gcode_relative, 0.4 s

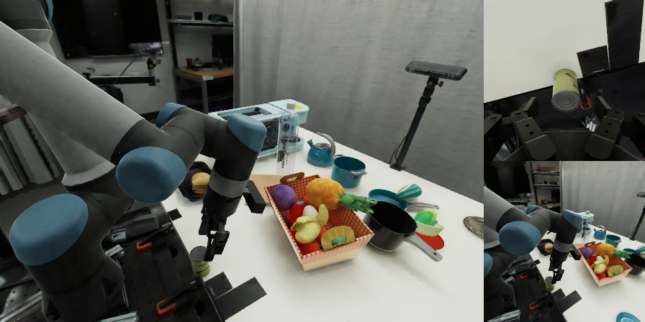R 257 -85 90, -33 9 -94, -27 -96 0, 70. Camera 127 -455 518, 46 74 -49, 85 -53 0

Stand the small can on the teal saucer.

G91 G1 X-6.0 Y1.5 Z-16.6
